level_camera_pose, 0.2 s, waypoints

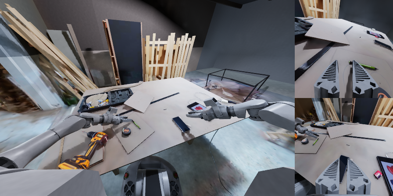R 328 470 478, -51 64 57, 74 0 67, 29. L -182 582 537, 60 58 55, 76 -20 -62, 59. Base. Camera 612, 0 55 84, 100 1 0
R582617369449564557574500567029 L454645384560558555576480438059 B500500500

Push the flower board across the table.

R582618369448565556574501567030 L457645381560559554576479439058 B499500500
